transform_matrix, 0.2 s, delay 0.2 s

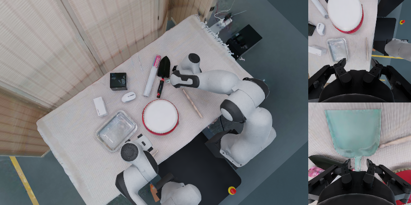R 573 -225 42, 10 24 -97, -91 40 0, 54. L 330 253 310, -1 0 -100, -100 -2 1, 85. Camera 284 174 1484, 17 -13 -98, -61 -79 0
right matrix: -0.391 -0.915 0.100 0.573 -0.884 0.404 0.235 -0.225 -0.256 0.003 -0.967 0.042; gripper: 0.054
left matrix: 0.019 -1.000 -0.011 0.330 -1.000 -0.019 -0.004 0.253 0.004 0.011 -1.000 0.310; gripper: 0.085

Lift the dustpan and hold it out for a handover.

right matrix: -0.385 -0.918 0.099 0.577 -0.887 0.397 0.237 -0.225 -0.257 0.003 -0.966 0.037; gripper: 0.014
